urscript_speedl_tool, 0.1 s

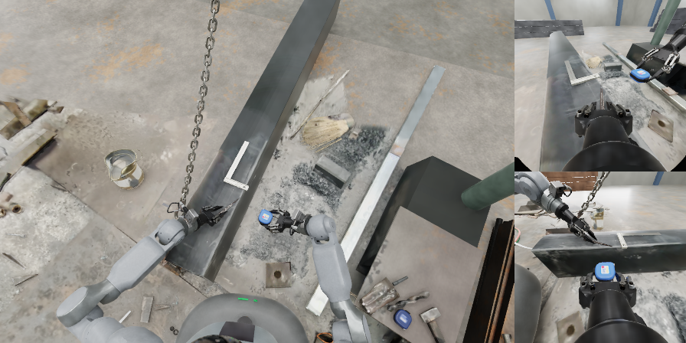R 42 1215 373, -66 68 32, 44 0 90, 66. L -155 1234 422, 57 63 52, 67 1 -74, 30. Camera 1524, 0 89 45, 100 0 0

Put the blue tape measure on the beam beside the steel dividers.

speedl(in_tool([0.130, 0.058, 0.053, 0.03, -0.04, -0.06]), a=5) # right
rq_move(148) # right
speedl(in_tool([0.072, 0.009, -0.073, -0.02, -0.01, 0.03]), a=5) # left
rq_move(168) # left
